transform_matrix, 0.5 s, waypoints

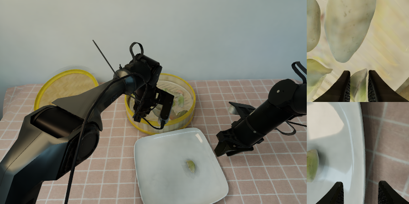R 307 -153 63, -4 42 -91, 20 -89 -42, 31. L 472 77 47, 22 9 -97, -93 30 -19, 15. Camera 39 31 547, 69 2 -72, -1 -100 -3
right matrix: 0.980 0.195 -0.036 0.307 0.192 -0.888 0.418 -0.153 0.050 -0.417 -0.908 0.063; gripper: 0.031
left matrix: -0.277 -0.935 0.223 0.472 -0.948 0.303 0.093 0.077 -0.155 -0.186 -0.970 0.047; gripper: 0.015

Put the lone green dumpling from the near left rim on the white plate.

right matrix: 0.980 0.195 -0.032 0.309 0.191 -0.888 0.418 -0.153 0.053 -0.416 -0.908 0.063; gripper: 0.032
left matrix: -0.224 -0.922 0.316 0.470 -0.966 0.252 0.052 0.074 -0.128 -0.293 -0.947 0.104; gripper: 0.000
